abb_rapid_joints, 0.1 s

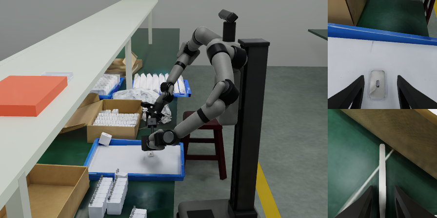R joints -30 66 -71 -110 56 15 15, 367 -187 15, 50 28 -82, 50 -86 1, 27. L joints -21 65 -45 -86 29 -28 -63, 377 202 75, -1 -86 -51, -100 0 1, 41. Camera 483 1800 835, -9 -93 -34, -99 10 0
T_ROB_R: MoveAbsJ [-29.5,65.9,-70.5,-110.1,56.4,15.3,14.6], vmax, fine, tool0;
T_ROB_R: g_MoveTo 27.0;
T_ROB_L: MoveAbsJ [-20.6,64.7,-44.7,-85.6,29.2,-27.6,-63.0], vmax, fine, tool0;
T_ROB_L: g_MoveTo 41.3;

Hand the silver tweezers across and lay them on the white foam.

T_ROB_R: MoveAbsJ [-29.1,65.7,-70.6,-109.7,56.0,14.9,14.6], vmax, fine, tool0;
T_ROB_R: g_MoveTo 0.0;
T_ROB_L: MoveAbsJ [-24.1,69.0,-47.3,-93.2,32.0,-24.2,-60.9], vmax, fine, tool0;
T_ROB_L: g_MoveTo 35.0;
